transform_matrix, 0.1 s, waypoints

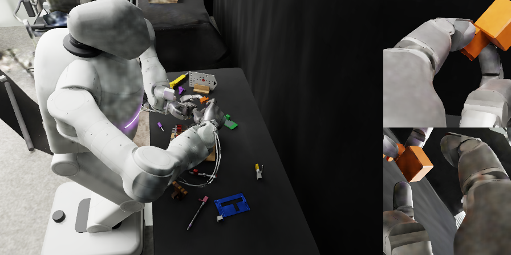R 403 17 264, -19 83 -52, -93 -32 -18, 43, tips -50 -69 199, -47 -122 200, -24 -78 97, -5 -82 91, 16 -87 80. L 421 82 245, 75 -15 65, 19 -89 -42, 11, tips -41 85 192, -42 106 194, -25 77 99, -5 79 94, 14 83 85. Camera 259 -829 1058, 8 68 -73, 99 -12 0
right matrix: 0.317 -0.929 -0.190 0.403 -0.446 -0.323 0.835 0.017 -0.837 -0.179 -0.517 0.264; gripper: 0.043; thumb: -0.050 -0.069 0.199; index: -0.047 -0.122 0.200; middle: -0.024 -0.078 0.097; ring: -0.005 -0.082 0.091; little: 0.016 -0.087 0.080
left matrix: -0.636 0.186 0.749 0.421 -0.437 -0.887 -0.151 0.082 0.636 -0.423 0.646 0.245; gripper: 0.011; thumb: -0.041 0.085 0.192; index: -0.042 0.106 0.194; middle: -0.025 0.077 0.099; ring: -0.005 0.079 0.094; little: 0.014 0.083 0.085

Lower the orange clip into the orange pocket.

right matrix: 0.311 -0.931 -0.191 0.403 -0.448 -0.321 0.835 0.016 -0.838 -0.175 -0.517 0.263; gripper: 0.045; thumb: -0.050 -0.070 0.199; index: -0.047 -0.121 0.200
left matrix: -0.638 0.186 0.747 0.423 -0.440 -0.885 -0.155 0.078 0.632 -0.427 0.647 0.247; gripper: 0.000; thumb: -0.041 0.084 0.193; index: -0.042 0.105 0.194
